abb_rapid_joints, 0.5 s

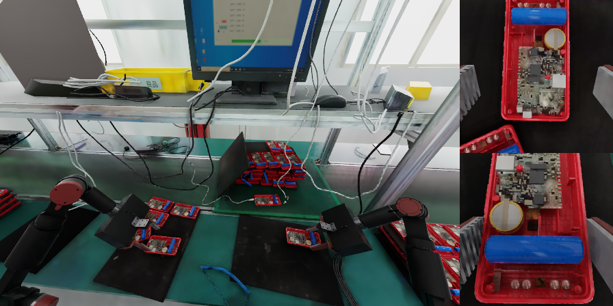R joints 120 -67 -78 -89 61 117 -69, 411 -303 46, 12 63 -77, 98 -19 0, 60. L joints -111 -69 107 -120 -62 112 47, 407 287 66, -4 -49 -87, -100 8 0, 70. Torso joints 441. Base. Camera 101 1 629, 84 0 -55, 0 -100 0
T_ROB_R: MoveAbsJ [119.8,-67.0,-77.9,-89.4,61.4,116.5,-68.7], vmax, fine, tool0;
T_ROB_R: g_MoveTo 59.7;
T_ROB_L: MoveAbsJ [-111.1,-68.8,107.4,-120.0,-61.8,112.2,46.5], vmax, fine, tool0;
T_ROB_L: g_MoveTo 69.9;
Set_torso [441.0];
Set_base [0.0,0.0,0.0];

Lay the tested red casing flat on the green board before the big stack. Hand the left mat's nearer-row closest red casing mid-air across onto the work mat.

T_ROB_R: MoveAbsJ [117.6,-67.0,-77.9,-88.3,61.0,113.7,-71.7], vmax, fine, tool0;
T_ROB_R: g_MoveTo 48.0;
T_ROB_L: MoveAbsJ [-108.0,-69.2,108.1,-117.2,-58.8,108.5,51.9], vmax, fine, tool0;
T_ROB_L: g_MoveTo 70.0;
